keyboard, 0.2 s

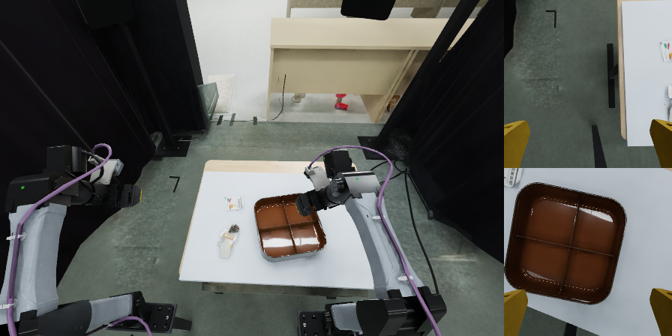R 198 612 353, -13 92 36, 93 -1 36, 93. L -407 544 342, 4 87 49, 100 -1 -5, 93. Camera 870, -1 78 63, 100 2 0

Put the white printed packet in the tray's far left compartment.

R> a43 f20 w21 q10 j1
